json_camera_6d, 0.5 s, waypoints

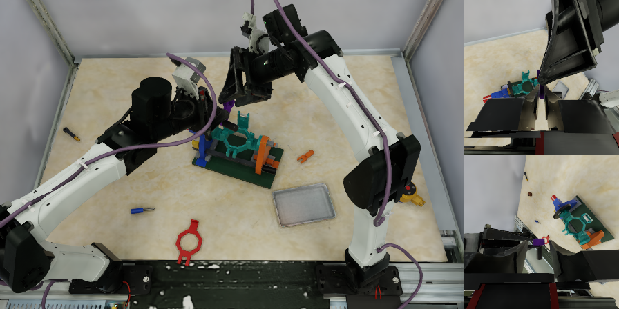R -3 -128 826, -73 15 67, 68 2 73, 50. L -21 -97 827, 73 -42 54, 68 36 -64, 10. Camera 953, -4 -49 -87
{"right": {"position": [-0.003, -0.128, 0.826], "rotation": [-0.095, -0.988, 0.123, 0.682, 0.025, 0.731], "gripper": 0.050}, "left": {"position": [-0.021, -0.097, 0.827], "rotation": [-0.077, -0.831, -0.550, 0.677, 0.361, -0.641], "gripper": 0.010}}

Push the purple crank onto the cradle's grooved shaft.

{"right": {"position": [-0.003, -0.126, 0.826], "rotation": [-0.094, -0.987, 0.129, 0.687, 0.029, 0.726], "gripper": 0.006}, "left": {"position": [-0.021, -0.097, 0.827], "rotation": [-0.083, -0.830, -0.552, 0.670, 0.363, -0.647], "gripper": 0.000}}
